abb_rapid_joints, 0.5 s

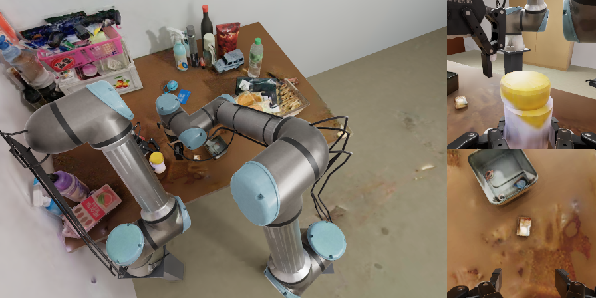R joints 128 -66 98 -122 -90 -54, 393 176 81, 0 0 -100, -100 -5 0, 68. L joints -56 -121 -109 -107 71 -8, 353 279 43, -55 -75 -37, -81 59 0, 53. Camera -152 8 1055, 49 -1 -87, -2 -100 0
T_ROB_R: MoveAbsJ [128.5,-65.7,97.7,-122.1,-90.1,-54.4], vmax, fine, tool0;
T_ROB_R: g_MoveTo 68.4;
T_ROB_L: MoveAbsJ [-56.2,-121.2,-108.8,-107.0,71.4,-7.6], vmax, fine, tool0;
T_ROB_L: g_MoveTo 52.5;

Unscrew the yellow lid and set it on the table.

T_ROB_R: MoveAbsJ [136.6,-63.4,83.7,-110.4,-90.1,-56.2], vmax, fine, tool0;
T_ROB_R: g_MoveTo 68.2;
T_ROB_L: g_MoveTo 12.9;
